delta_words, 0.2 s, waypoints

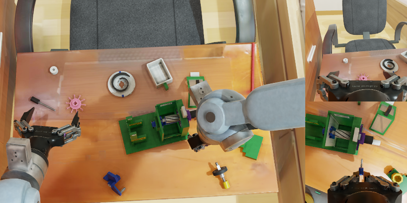R 122 1035 223, -2 100 2, 91 1 42, 10. L -227 968 294, 9 60 79, 99 -2 -10, 104. Camera 1099, 0 95 31, 100 0 0

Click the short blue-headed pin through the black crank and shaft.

R left 3 up 2 away 14 cw 2 close 10
